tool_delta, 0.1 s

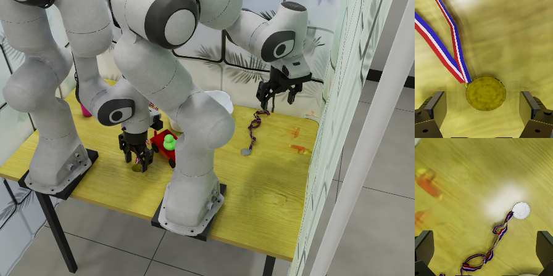R 228 809 1020, -1 100 0, -93 -1 -37, 85. L -228 1003 943, -8 99 -11, 79 0 -62, 62. Camera 1025, 1 68 73, 100 -1 0

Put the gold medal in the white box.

R500500500500500500501 L501503501500500500499
